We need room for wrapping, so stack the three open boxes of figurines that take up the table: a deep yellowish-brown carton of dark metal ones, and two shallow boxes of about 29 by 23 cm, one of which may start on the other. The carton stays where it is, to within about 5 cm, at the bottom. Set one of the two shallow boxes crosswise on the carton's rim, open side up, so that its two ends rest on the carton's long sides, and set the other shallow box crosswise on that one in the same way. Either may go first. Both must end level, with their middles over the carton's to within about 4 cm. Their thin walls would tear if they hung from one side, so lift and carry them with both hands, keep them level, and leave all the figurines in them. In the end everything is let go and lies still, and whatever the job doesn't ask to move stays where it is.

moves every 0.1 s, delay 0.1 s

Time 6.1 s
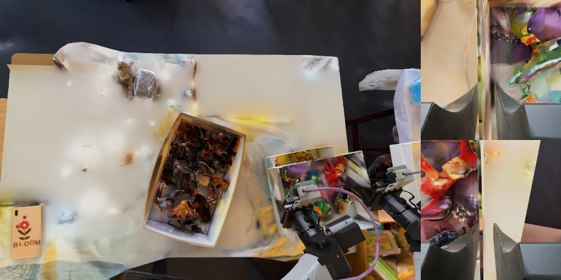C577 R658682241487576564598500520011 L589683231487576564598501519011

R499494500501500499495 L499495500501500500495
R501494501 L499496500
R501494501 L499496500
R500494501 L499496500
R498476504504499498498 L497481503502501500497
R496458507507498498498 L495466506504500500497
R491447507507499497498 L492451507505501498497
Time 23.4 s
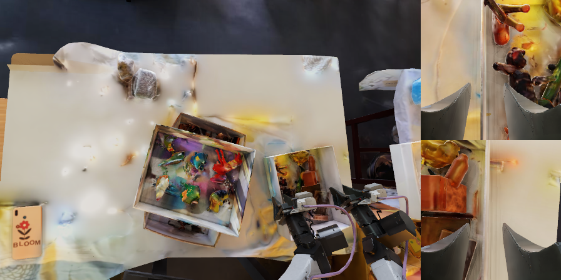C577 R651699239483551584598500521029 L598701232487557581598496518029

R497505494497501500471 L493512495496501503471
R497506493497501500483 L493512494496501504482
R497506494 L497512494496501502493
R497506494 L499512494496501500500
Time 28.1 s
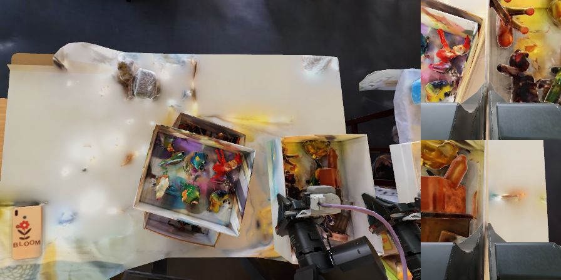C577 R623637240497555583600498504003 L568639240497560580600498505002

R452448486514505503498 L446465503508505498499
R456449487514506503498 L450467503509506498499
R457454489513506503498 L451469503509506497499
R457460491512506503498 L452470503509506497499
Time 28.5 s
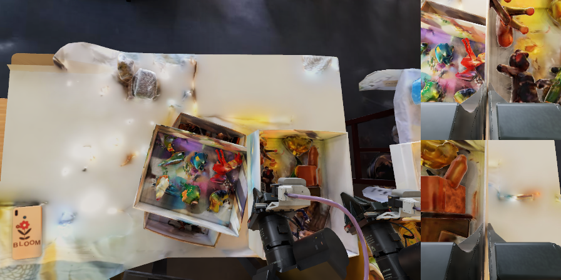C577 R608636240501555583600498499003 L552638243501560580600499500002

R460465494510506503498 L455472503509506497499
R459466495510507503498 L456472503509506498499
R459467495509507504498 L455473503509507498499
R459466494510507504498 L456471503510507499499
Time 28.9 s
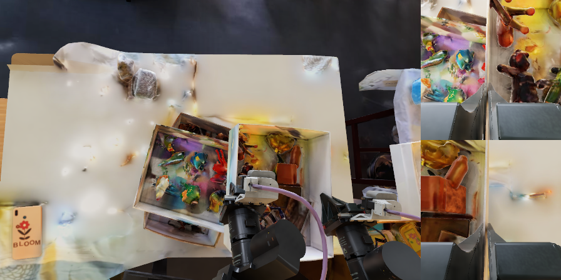C577 R591635240507555583600498494003 L536638247506561579600499494002

R460464495510507504498 L457470502511507499499
R461464495511508504498 L458469503512508498499
R462464495511508504498 L460469502512508499499
R462465494511507504498 L461469503511508499499
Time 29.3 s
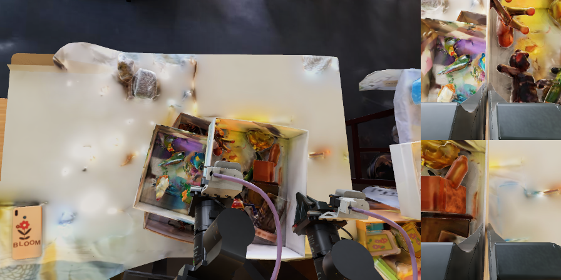C577 R578635241510555583599498490003 L523638250509561578599499490002

R463464494510507504498 L462469504511508499499
R464464495510507503498 L464469505511508499499
R466465496511506504498 L466471507511507500499
R469468496511506504498 L468474510511507500499
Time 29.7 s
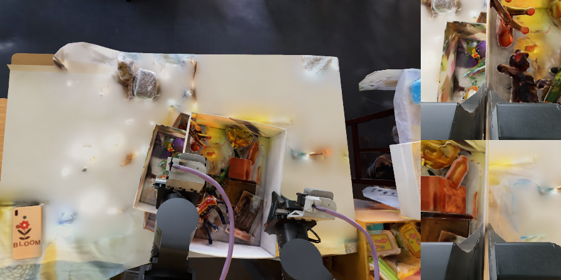C577 R561635242513555582599498486003 L507638252512562578599498486002

R475475497511506504498 L475482509510507500499
R480480497511506503498 L481488506510507500499
R489480495511505503498 L488488502512506500498
R495479493511504503498 L492488497513505499499
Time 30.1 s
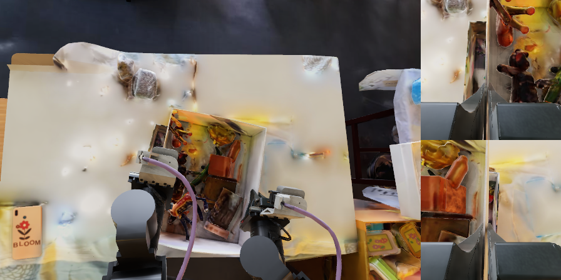C577 R552639243515555582599499483003 L499641255514562577599498483002

R500480492511503504498 L496488496512504500499
R503480490511503505498 L499488494512503501499
R508476489510503505498 L503486494511503501499
R509476488509503504498 L505489494509503500499
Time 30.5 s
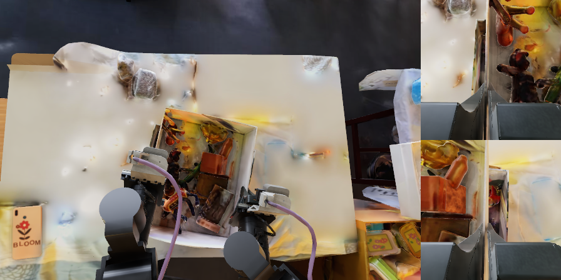C577 R549644244515552584598499483003 L495646256514559579598499483002

R508482490506502502498 L505494495505503499499
R507487491503501501498 L505499495503503498499
R506491492501501500498 L505502496501502498499
R506491492 L505502496
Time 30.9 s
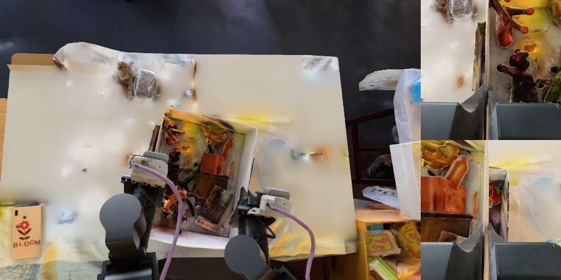C577 R549644243515551585598501483003 L495645256514557581598500482002

R505494492501500500498 L505505496499502498499
R504497492500500499498 L505507496499502498499
R504500493499500499498 L505509496498502498499
R503503493498499498498 L505511496497501498499
R503505493497499498498 L505513497496501498499
R502507493497499498498 L505514497496501497499
R502507493497499498498 L505514497496501497499
R503507493497499497498 L505514497496502497499
R503507493497499497498 L505514497496502497499
R503506494497499498498 L505514497496502497499
R503507494497499498498 L505514497496501497499
R502507493497499497498 L505514497496501498499
R502507493497499497498 L504514497496501498499
R503506493497499497498 L505514497496501498499
R503507494497499497498 L505514497496501497499
R503506494497499498498 L505514497496501497499
R503506493497499497498 L505514497496502497499
R502506493497499497498 L505514497496501498499
R503506493497499497498 L504514497496501498499
R502506494497499498537 L504514497496501498538
R503506494497499498537 L505514497496501497538
R503505495498500497525 L506513497496502497525
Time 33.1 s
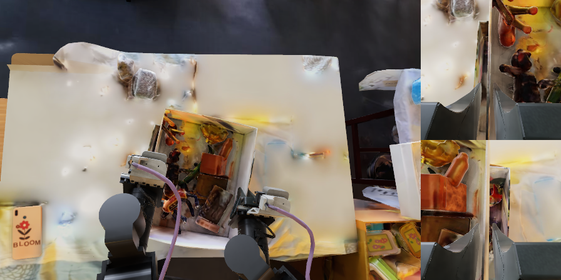C577 R548645243513552584599501484026 L494646256513557581599501484026

R504504495499500497500 L509511496497503497500
R505504495499500496500 L510511496497503497500
R506504496499501496500 L510511496497503497500
R504490498502501496500 L508496499498503498500
R502477500505501496500 L506482501498503499500
R502458500510501497500 L505465503500503499500
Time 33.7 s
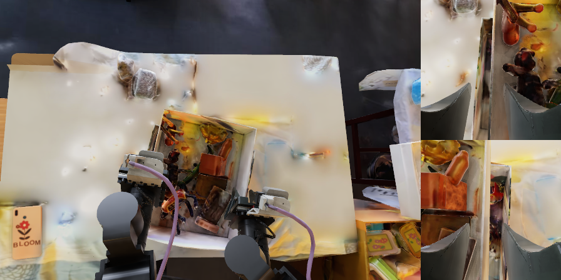C577 R548644243512552584599502484039 L493648255512561578599499485039

R502450499514502497500 L505445505506503500500
R508447496515502496500 L503438502508503500500
R513445494515503496500 L501442500507504500500
R522457494512504495500 L497455499506504500500
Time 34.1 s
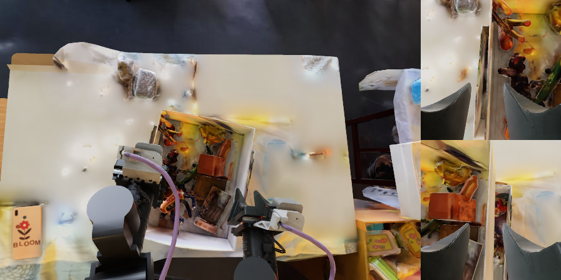C577 R547630243511542590599505486039 L493636256512563577599499485039

R528467494509504495500 L494467498506504500500
R530479494506504494500 L495474497505505501500
R525489494503504494500 L500479497505506501500
R523493496502504495500 L501481498506507501500
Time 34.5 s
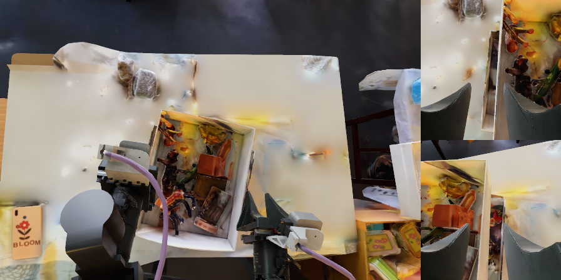C577 R551622242512534593599504486039 L489628256511562578599498487039

R521494496502503496500 L501483496505506500500
R521492496502502497500 L500483496505506500500
R518492494501502497500 L505486496504506500500
R512495493500501497500 L510489496504506500500
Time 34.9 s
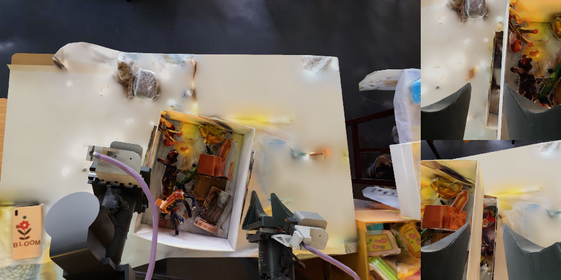C577 R553622243513534593599502485039 L486628255511562578599498487039

R507500493499501496500 L513491496503506499500
R507500493499501496500 L512491496503506499500
R506499494500501497500 L511491496503506499500
R507498495500501497500 L511491496504506499500
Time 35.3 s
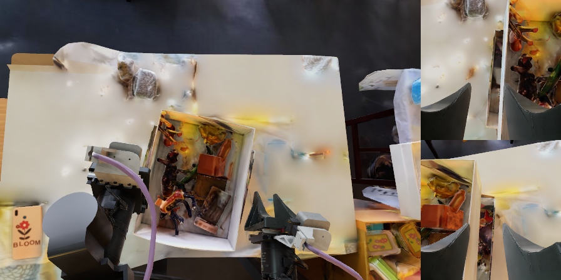C577 R554623242514535593599501485039 L486628255512562577599497487039

R507498495500501497500 L510490496504506500500
R507498495500501497500 L510491496504505500500
R507498495 L510491496504505500500
R507498495500501497500 L510491496504505500500
R506498495 L509490496504505500500
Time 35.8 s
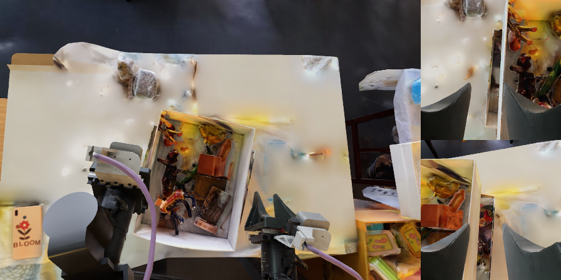C577 R554623242514535593599500485039 L487628255512562577599497487039

R506498495 L509490496504505500500
R507498496 L509490496504505500500
R507497496 L509490496504505500500
R507497496 L509490496504505500500
R506497496 L508491496503504500500
R506497496 L507491496503503500500
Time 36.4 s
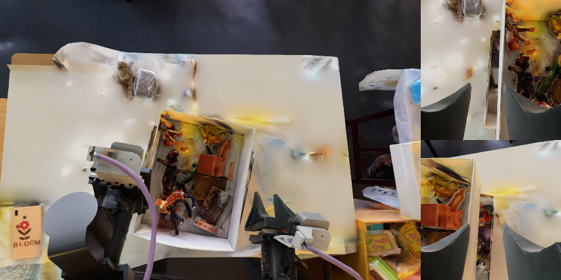C577 R554623242514535593599500485039 L487628255514562577599496485039

R506497496 L505492497503502501500
R506497496 L504493497502502501500
R506497496 L504494497
R506497496 L504494498
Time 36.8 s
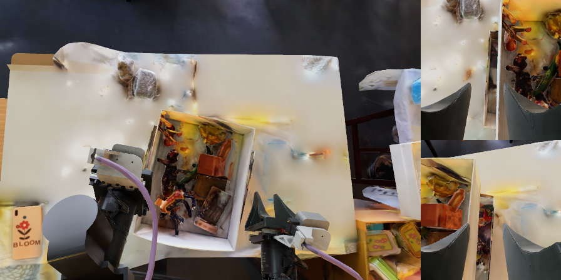C577 R554623242514535593599500485039 L488627254515561578599496484039

R506497496 L503494498
R507497496 L503494498
R507497496 L503494498
R506497496 L503494497
R506496497 L503494497
R506496497 L503494498
R506496497 L503494498
R506496497 L503494498
R506496497 L503494498
R506496497 L503494498
R506496497 L503494498
R506497497 L502495498
R504498498 L501495498
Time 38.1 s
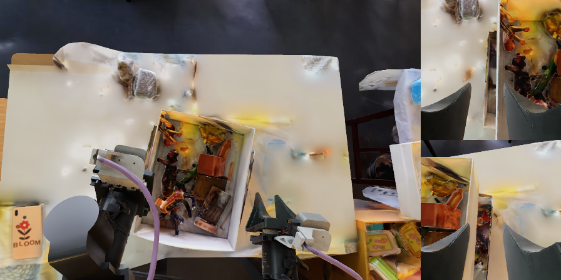C577 R555623242515535593599499485039 L489626254516561578598497483039

R503499499 L500497499
L500498500
hold
hold
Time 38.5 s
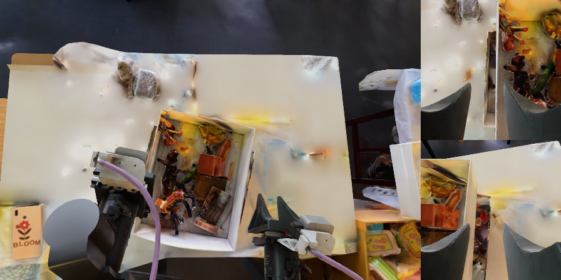C577 R556622241515534593599499484039 L489626254516560578598497483039

hold
hold
hold
hold
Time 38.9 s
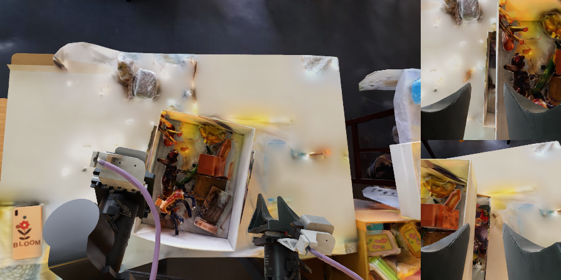C577 R556622241515534593599499484039 L489626254516560578598497483039

done
